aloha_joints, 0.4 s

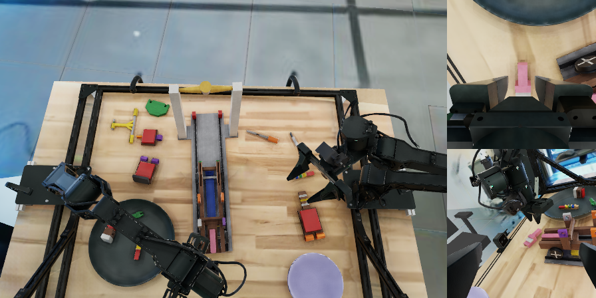R joints -18 33 23 -7 -50 7, -59 -208 238, -55 81 -20, 80 45 -39, 79. L joints -27 133 115 -71 0 -12, -251 79 68, -2 0 -100, 93 -36 -2, 35. Camera -307 -1 1037, 40 -1 -92, 1 -100 2
[-0.464, 2.323, 2.009, -1.236, 0.004, -0.205, 0.44, -0.314, 0.585, 0.404, -0.125, -0.881, 0.123, 0.98]

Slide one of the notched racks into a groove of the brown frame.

[-0.461, 2.346, 2.024, -1.240, 0.002, -0.228, 0.42, -0.314, 0.585, 0.404, -0.125, -0.881, 0.123, 0.99]
